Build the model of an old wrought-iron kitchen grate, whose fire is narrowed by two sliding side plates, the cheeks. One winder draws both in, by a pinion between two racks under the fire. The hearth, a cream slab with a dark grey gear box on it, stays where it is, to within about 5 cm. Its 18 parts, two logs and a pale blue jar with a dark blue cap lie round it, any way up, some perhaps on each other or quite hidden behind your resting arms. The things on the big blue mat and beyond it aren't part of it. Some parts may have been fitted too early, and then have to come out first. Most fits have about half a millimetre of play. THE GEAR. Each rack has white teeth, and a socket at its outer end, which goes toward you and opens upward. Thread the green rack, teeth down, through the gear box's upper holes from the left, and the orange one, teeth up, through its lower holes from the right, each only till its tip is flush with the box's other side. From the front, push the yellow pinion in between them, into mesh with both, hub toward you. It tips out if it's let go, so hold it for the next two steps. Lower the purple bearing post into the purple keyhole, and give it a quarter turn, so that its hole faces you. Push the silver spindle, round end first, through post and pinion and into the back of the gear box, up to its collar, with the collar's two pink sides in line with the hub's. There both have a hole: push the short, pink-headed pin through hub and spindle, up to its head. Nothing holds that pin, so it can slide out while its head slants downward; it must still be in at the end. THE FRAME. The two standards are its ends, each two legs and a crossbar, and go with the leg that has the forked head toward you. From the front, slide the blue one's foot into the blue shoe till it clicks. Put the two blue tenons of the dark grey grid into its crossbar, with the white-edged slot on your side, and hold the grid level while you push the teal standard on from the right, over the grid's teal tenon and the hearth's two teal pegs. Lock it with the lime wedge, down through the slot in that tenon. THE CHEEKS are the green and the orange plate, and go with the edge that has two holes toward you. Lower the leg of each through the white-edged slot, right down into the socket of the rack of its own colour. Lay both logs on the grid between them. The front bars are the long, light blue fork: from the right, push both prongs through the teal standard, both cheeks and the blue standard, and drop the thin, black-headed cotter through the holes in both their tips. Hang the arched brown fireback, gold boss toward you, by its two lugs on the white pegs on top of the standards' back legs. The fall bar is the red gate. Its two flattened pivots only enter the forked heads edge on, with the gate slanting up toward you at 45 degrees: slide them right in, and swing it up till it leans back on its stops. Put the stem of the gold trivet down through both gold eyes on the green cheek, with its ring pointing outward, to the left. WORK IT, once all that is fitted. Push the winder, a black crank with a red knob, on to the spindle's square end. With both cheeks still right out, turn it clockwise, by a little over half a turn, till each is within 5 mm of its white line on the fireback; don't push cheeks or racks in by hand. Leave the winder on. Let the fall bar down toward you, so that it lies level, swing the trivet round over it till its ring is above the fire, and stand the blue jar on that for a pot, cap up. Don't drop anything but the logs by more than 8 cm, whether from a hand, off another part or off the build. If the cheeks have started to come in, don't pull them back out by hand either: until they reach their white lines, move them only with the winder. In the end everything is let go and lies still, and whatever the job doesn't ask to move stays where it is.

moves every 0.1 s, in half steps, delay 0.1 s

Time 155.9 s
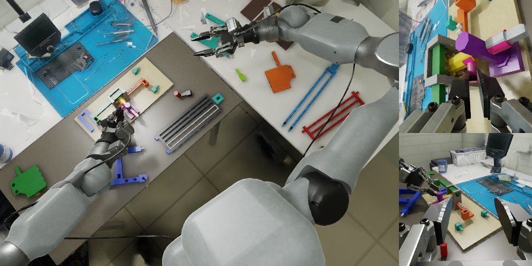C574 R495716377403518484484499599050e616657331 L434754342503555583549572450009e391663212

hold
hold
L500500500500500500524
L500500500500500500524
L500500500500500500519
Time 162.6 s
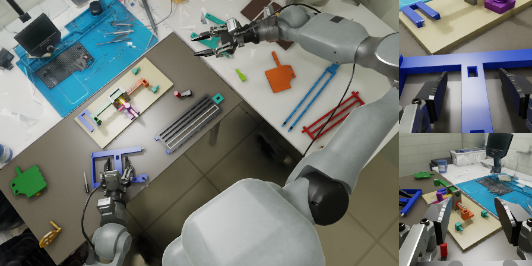C574 R495716377403518484484499599050e616657331 L431765302488551585599501514056e419711150

hold
L499502502500500500460
L499502502500500500460
L500500500500500500460
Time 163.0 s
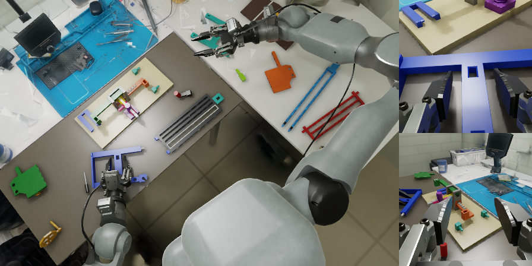C574 R495716377403518484484499599050e616657331 L431765302488551585599501514035e419712150

L500500500500500500474
L500500500500500500476
L500500500500500500476
L500500500500500500476
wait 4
L501480498
L501460498
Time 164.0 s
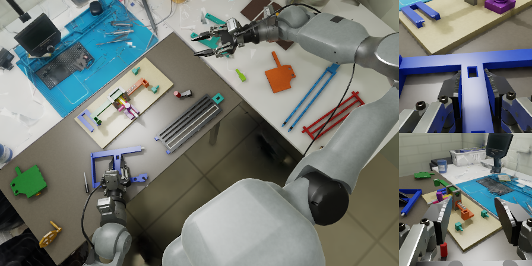C574 R495716377403518484484499599050e616657331 L431765302488552585599500514024e419711150

L496436518509496485490
L489428537520490467490
L479436550527484455490
L474448552528480449490
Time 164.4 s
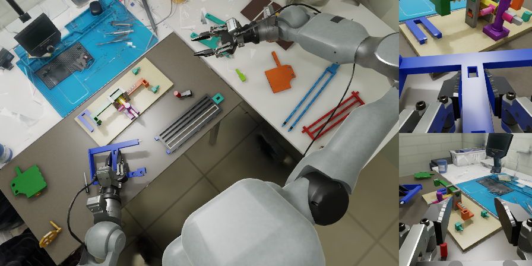C574 R495716377403518484484499599050e616657331 L431754306493546588597482517024e420712150

L471460544525480450490
L474464537526482453490
L475472526524482458490
L475478519522484462490
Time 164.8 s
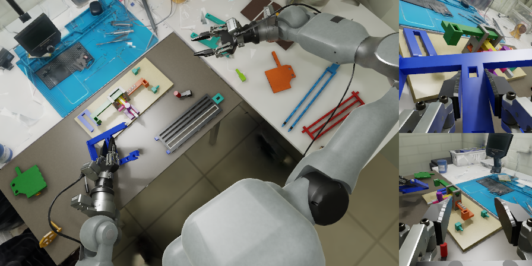C574 R495716377403518484484499599050e616657331 L427747314495531595580445522024e428724151

L480480515521486464490
L480484510518484466490
L482486509517486468490
L484486510517488468490
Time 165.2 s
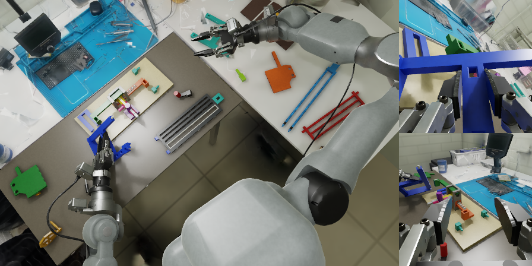C574 R495716377403518484484499599050e616657331 L424743317492519598560423520024e437733152

L482490509515488472490
L483490508514488474490
L485492508514488474490
L488492507514488474490
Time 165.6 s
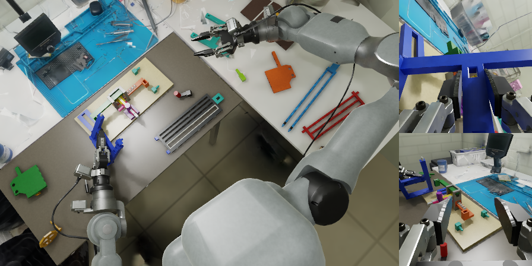C574 R495716377403518484484499599050e616657331 L421741319487511599541410515024e444739154

L488494507514490474490
L489496508513492473490
L488500507513490473490
L488500507513490473490
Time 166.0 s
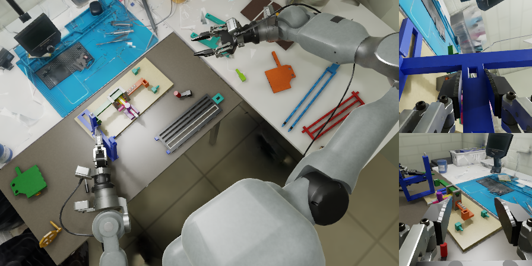C574 R495716377403518484484499599050e616657331 L419741320482504598521403508024e452745157

L492502507511492476490
L490496507508492482490
L493496506508494484490
L496496505506496487490
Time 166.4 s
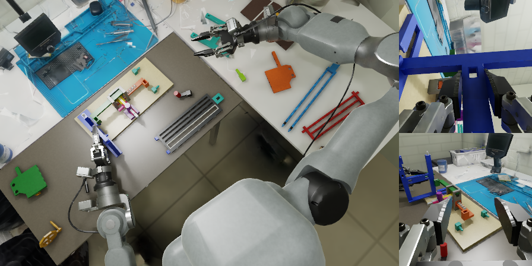C574 R495716377403518484484499599050e616657331 L417741321477501597505400502024e458749160

L496498503503496493490
L496498503
hold
hold
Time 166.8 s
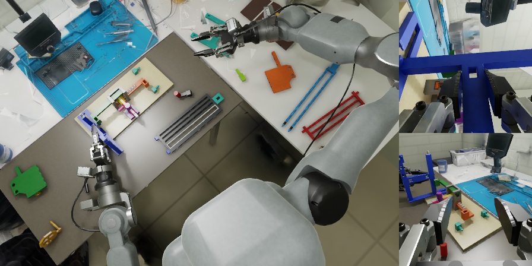C574 R495716377403518484484499599050e616657330 L417741322475500597500400500024e459749161

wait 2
R488500479498502499500 L515490496496512505490
R475500460497506496500 L528482491491524509490
R459494428494504499500 L539464483486538516490
R447488411492502503500 L552458478483548518490
R435490393490504502500 L556446475481552522490
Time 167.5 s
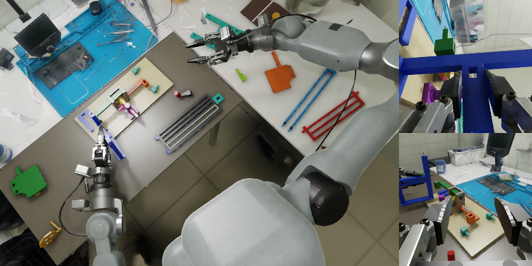C574 R489715369402519488488502599050e619656328 L425738320497508600507401508024e448742157

R428490380488506501500 L559444477480554524490
R427486369488504501500 L551446480483550523490
R426488371488502501500e489496508 L543454483484544519490e388400514
R432490380488502501500e476492518 L530466488489534515490e405402515
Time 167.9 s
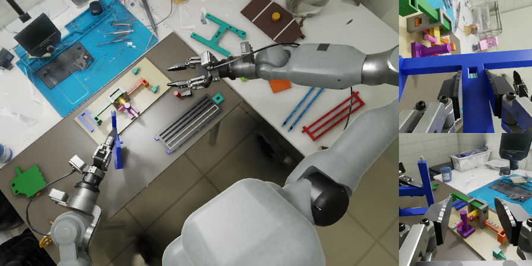C574 R475714349402518494495509600050e620655326 L438728315533523592525404516024e426727156

R437492389489502499500 L524476491490526513490
R448492403491502500500 L520486494492518507490
R455490413493500501500 L513486495495514506490e462442511
R465496433 L506496496496508503490e469440501
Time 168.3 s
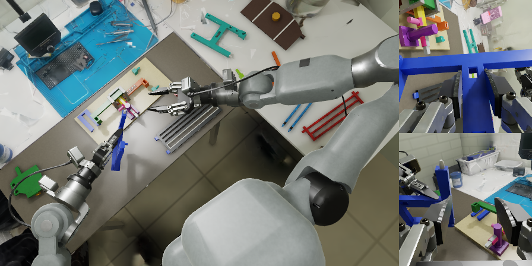C574 R462712330402517496499514599050e613652331 L443724313546532583534407517024e412713159

R473496445496500500500
R482498463
R485498466e489510510 Le490470498
R492500483e497512505 Le490470498
